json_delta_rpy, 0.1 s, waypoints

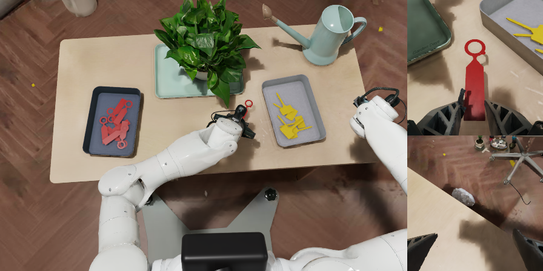R 471 -528 150, 36 -46 -81, -79 -62 -1, 81. L 492 -95 63, 51 -29 -81, -50 -87 0, 22. Camera 74 30 1177, 31 0 -95, -1 -100 0

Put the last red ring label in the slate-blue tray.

{"right": {"position": {"x": 0.1, "y": 0.8, "z": -0.6}, "rotation": {"roll": -0.3, "pitch": 0.2, "yaw": -0.1}, "grip": 1.00}, "left": {"position": {"x": 3.0, "y": 108.2, "z": 13.5}, "rotation": {"roll": 0.3, "pitch": -0.1, "yaw": 0.1}, "grip": 0.12}}
